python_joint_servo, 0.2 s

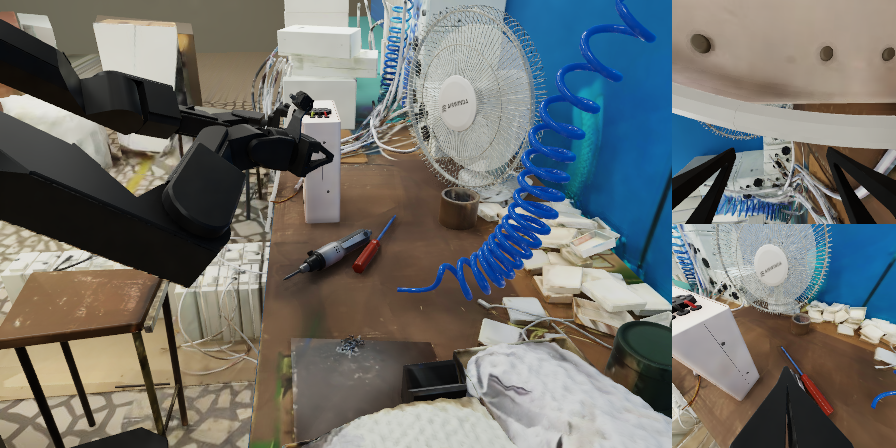R joints -53 0 75 -75 -48 -55 23, 593 88 201, 91 22 -34, 24 -97 0, 0. L joints 47 -31 -28 19 -50 16 49, 653 417 127, 87 -48 -14, -15 4 -99, 99. Camera 277 -739 546, 33 81 -48, 93 -37 0
right.servo_j([-0.918, 0.005, 1.316, -1.302, -0.841, -0.955, 0.395])
right.gripper.move(0.000)
left.servo_j([0.826, -0.547, -0.494, 0.338, -0.867, 0.277, 0.856])
left.gripper.move(0.099)

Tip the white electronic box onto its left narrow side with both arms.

left.servo_j([0.825, -0.520, -0.503, 0.365, -0.878, 0.261, 0.797])
